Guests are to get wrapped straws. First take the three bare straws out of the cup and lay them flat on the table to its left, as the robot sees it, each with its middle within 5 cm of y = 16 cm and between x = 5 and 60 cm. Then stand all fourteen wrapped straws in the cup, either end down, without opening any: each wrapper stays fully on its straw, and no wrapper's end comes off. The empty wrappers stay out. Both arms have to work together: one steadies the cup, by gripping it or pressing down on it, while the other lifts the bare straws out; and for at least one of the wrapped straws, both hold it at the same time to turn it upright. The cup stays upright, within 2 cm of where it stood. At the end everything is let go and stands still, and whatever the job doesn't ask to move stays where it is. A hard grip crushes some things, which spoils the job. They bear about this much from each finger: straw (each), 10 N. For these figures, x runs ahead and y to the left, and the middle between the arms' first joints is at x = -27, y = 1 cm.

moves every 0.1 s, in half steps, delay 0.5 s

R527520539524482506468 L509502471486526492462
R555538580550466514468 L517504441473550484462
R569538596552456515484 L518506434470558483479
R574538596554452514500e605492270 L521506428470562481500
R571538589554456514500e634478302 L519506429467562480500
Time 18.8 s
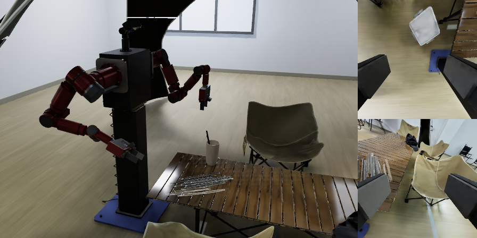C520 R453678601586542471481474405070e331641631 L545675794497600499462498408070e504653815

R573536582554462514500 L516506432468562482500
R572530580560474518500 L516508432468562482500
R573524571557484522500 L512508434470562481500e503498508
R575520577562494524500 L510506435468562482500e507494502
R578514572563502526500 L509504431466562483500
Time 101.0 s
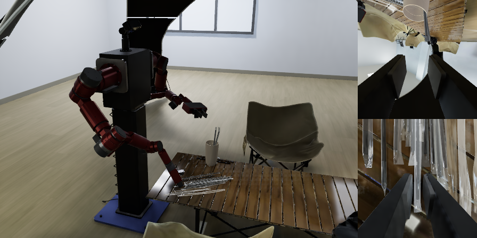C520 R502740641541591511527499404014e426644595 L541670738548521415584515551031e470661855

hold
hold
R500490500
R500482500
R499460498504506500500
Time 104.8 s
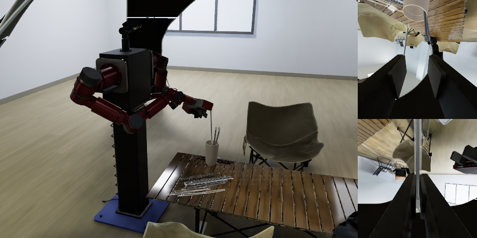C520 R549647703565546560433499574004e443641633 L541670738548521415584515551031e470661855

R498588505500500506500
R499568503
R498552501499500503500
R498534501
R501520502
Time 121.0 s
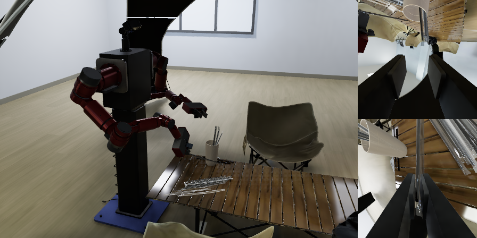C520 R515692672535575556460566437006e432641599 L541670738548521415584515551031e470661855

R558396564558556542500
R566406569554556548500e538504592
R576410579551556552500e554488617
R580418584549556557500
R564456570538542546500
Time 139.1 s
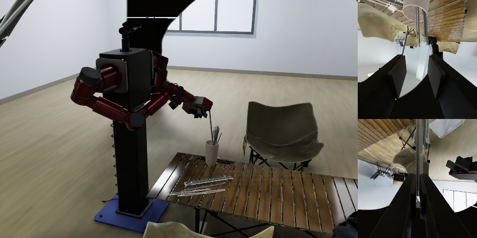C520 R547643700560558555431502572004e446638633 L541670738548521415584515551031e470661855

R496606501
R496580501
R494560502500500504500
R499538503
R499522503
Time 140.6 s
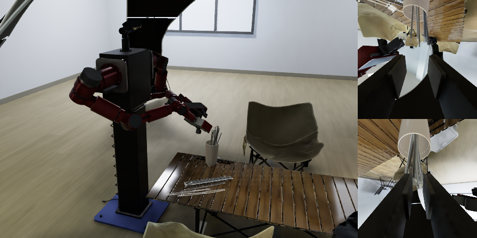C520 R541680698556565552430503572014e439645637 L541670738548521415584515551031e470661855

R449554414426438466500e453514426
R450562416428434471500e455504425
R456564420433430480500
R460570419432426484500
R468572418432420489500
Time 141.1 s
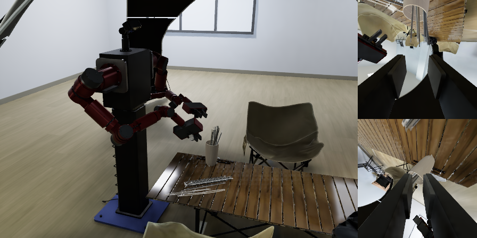C520 R527688677560573534421560512014e429651617 L541670738548521415584515551031e470661855

R469578422435418496500
R475576420435418498500e522460466
R475578420434418499500e520472484
R480574441446434499500
R485572452457448499500
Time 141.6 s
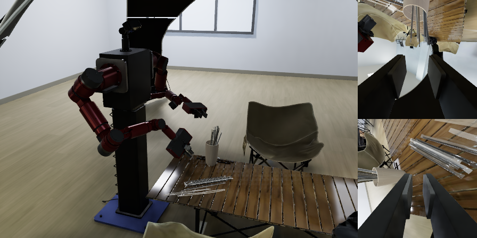C520 R514709656552582525467546418014e424646598 L541670738548521415584515551031e470661855

R491548476478472499500
R498522494496494500500
R500510500
hold
hold
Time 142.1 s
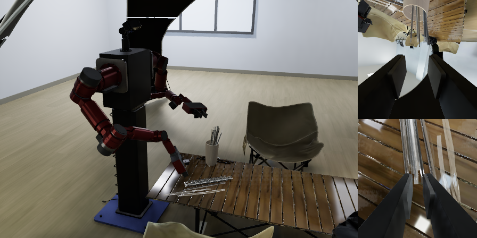C520 R508728640541590511526500403014e428640592 L541670738548521415584515551031e470661855

hold
R507504502
R515510505
R533522509501500502500
R548532514
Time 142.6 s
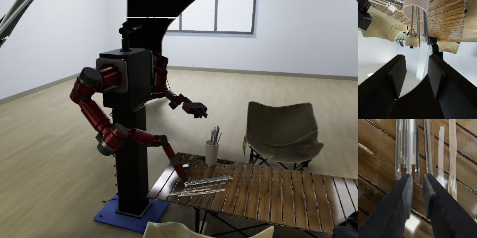C520 R508730639541590511527499404014e430640596 L541670738548521415584515551031e470661855

R541530513
R526530512
R512520504
R503510503
R499506503
R499504503
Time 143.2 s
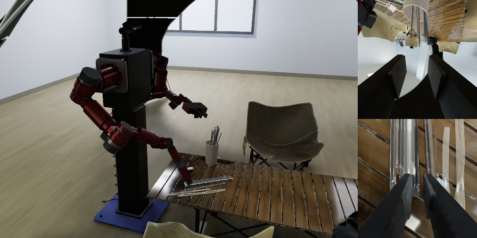C520 R516737641541591511527500404014e435640602 L541670738548521415584515551031e470661855

R499502503500500500492
R499502503500500500492
hold
hold
R500490500
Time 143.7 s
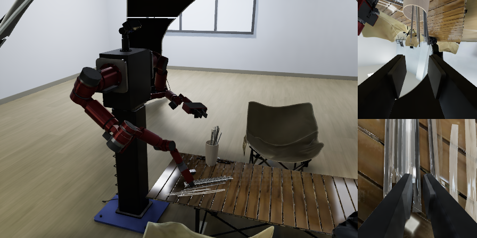C520 R518740642541591511527500404014e437641607 L541670738548521415584515551031e470661855

R500482500
R502460499505504502500
R499442498510510503500
R496424495525528506500e475494450
R492416495540542511500e463500445
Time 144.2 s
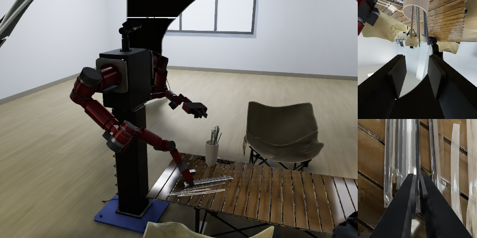C520 R517739642540591511528500404005e436640605 L541670738548521415584515551031e470661855

R492438496533534509500
R496458495521522505500
R499480496511512502500
R501496497
hold
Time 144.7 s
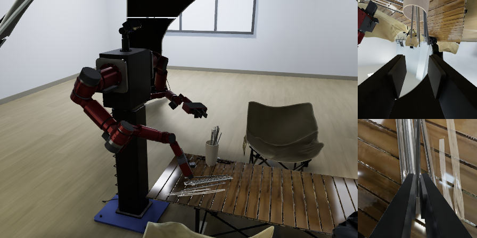C520 R516722642538590522505521402005e433638597 L541670738548521415584515551031e470661855

hold
R505482507510508503500
R507466514519516506500
R517428530541530513500
R523398545560544518500
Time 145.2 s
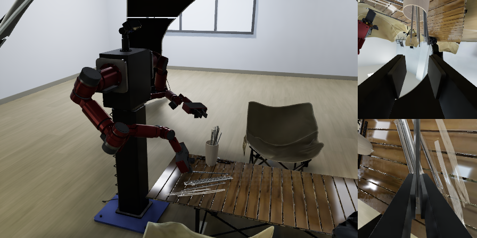C520 R515717642538589526496530405005e430637592 L541670738548521415584515551031e470661855

R531378548569552519500e484514497
R529374551573556520500e478526504
R528374558574556522500
R526374554574554522500
R528376552572554522500
R526378554572554522500e477546536
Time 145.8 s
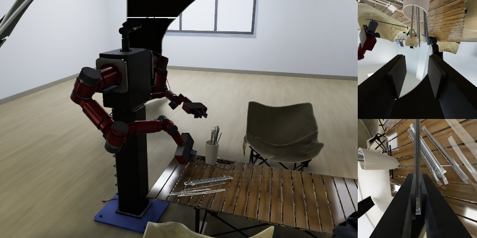C520 R520697651539577550463563432004e429637591 L541670738548521415584515551031e470661855

R531388565567550525500e495548562
R535402577562546528500
R542420591551538534500
R547434604542532540500
R555446616535526543500
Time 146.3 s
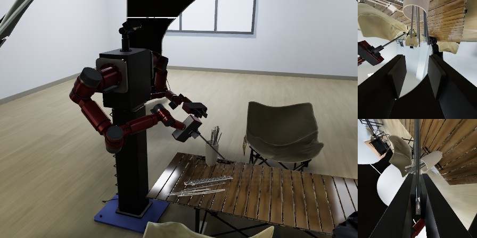C520 R528662665560545567431571515004e426643596 L541670738548521415584515551031e470661855

R560458623531520544500e581446632
R550486601524516536500e558450611
R535514583517510528500
R520562544507506519500
R507588519501502508500
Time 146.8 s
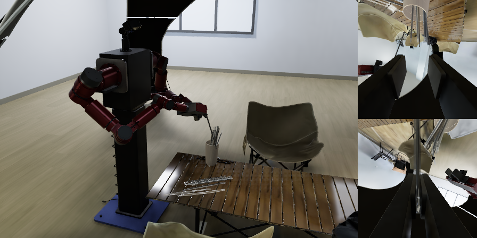C520 R541644688569540560429525566004e434647619 L541670738548521415584515551031e470661855

R500612506496500508500
R500616504496500506500
R501604502
R499592503498500505500
R499570503495500504500
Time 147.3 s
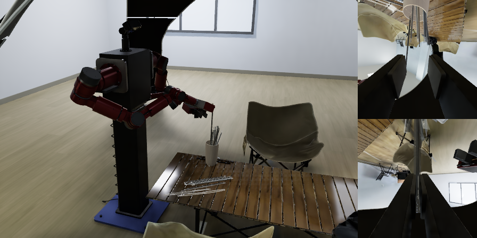C520 R550657704565549559433500574004e443640639 L541670738548521415584515551031e470661855

R499552503
R499534503
R498520501499498503500
R500508500
hold
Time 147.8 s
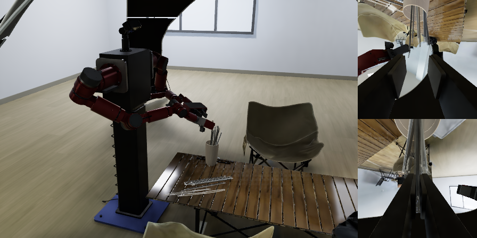C520 R550679705563552557433500575004e441642642 L541670738548521415584515551031e470661855

hold
hold
hold
R498500501500500500510
R497500499500500500510
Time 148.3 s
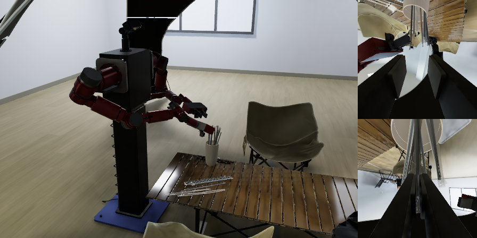C520 R550684705562553557433499574004e441642644 L541670738548521415584515551031e470661855

R480492480
R461484463
R447496443482490492500
R442506430462480484500
R440524413439466473500
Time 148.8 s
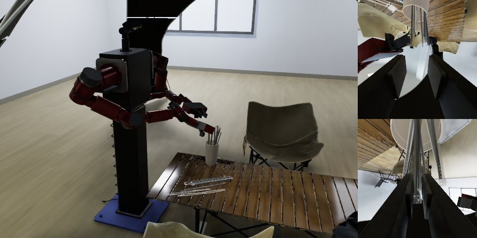C520 R550684705562553557433500574014e439644642 L541670738548521415584515551031e470661855

R438536406421454465500
R438542401415450465500
R440546401415448467500
R443552402421442470500e458504420
R444556406424436473500e458496422
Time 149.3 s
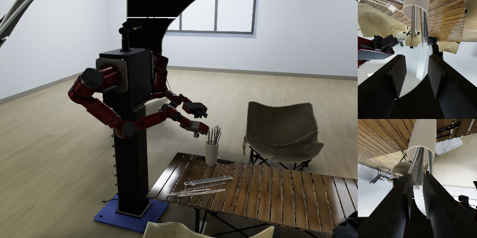C520 R536683690561561551423528558014e431651628 L541670738548521415584515551031e470661855

R450562412428430478500
R453570408430426483500
R461570410433420491500
R462574414434418494500
R468572412434418494500e513458461
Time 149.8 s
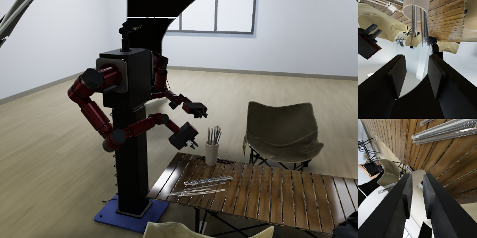C520 R519697663560574530436567463014e423650604 L541670738548521415584515551031e470661855

R466576412435416498500e514468476
R473572431448430498500
R477572444457444499500
R486548473477472500500
R496524495496496500500
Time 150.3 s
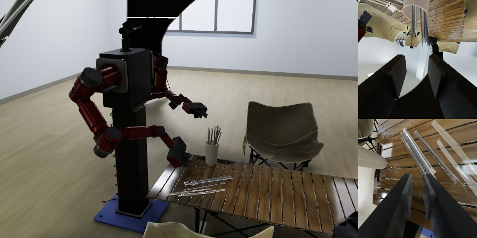C520 R509716643547586522493529405014e422642589 L541670738548521415584515551031e470661855

R496510501
R496504501
hold
hold
hold
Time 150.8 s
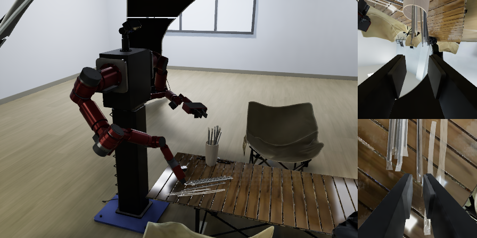C520 R505730632541590513532499405014e425638587 L541670738548521415584515551031e470661855

R496500501
hold
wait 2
R508506504
R515510505
R533520514
